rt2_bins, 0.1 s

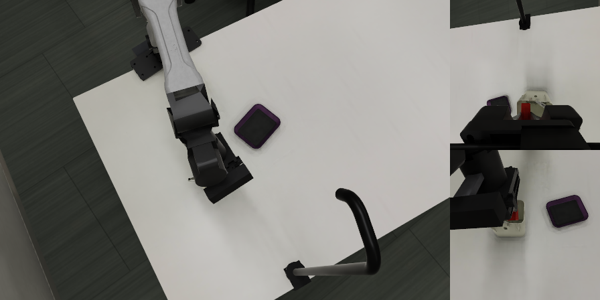R 362 -79 133, 35 17 -92, -8 -97 -21, 17. Camera 569 -225 1041, -23 18 -96, 59 81 1

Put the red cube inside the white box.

0 130 128 120 128 126 128 249
